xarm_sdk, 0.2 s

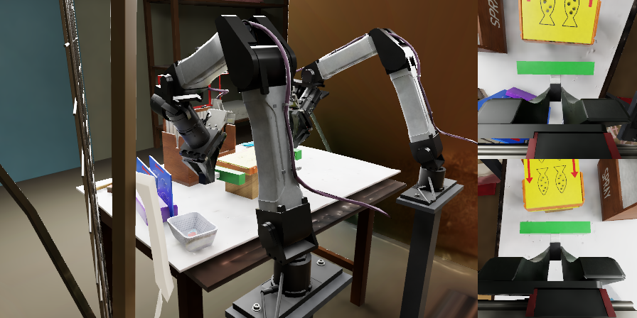R 368 -152 95, -3 77 -63, 100 0 -5, 22. L 346 198 98, 7 -59 -81, -99 -13 2, 22. Camera -345 777 427, 68 -67 -31, -71 -71 -1
right.set_servo_cartesian([368.0, -151.8, 94.8, -175.3, -50.5, 86.3])
right.set_gripper_position(214)
left.set_servo_cartesian([346.0, 197.7, 98.3, 178.8, -36.2, -81.7])
left.set_gripper_position(213)

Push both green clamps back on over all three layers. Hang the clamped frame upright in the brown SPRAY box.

right.set_servo_cartesian([371.4, -132.4, 102.8, -180.8, -51.9, 94.3])
right.set_gripper_position(71)
left.set_servo_cartesian([350.3, 179.2, 102.9, 180.2, -40.2, -86.5])
left.set_gripper_position(69)
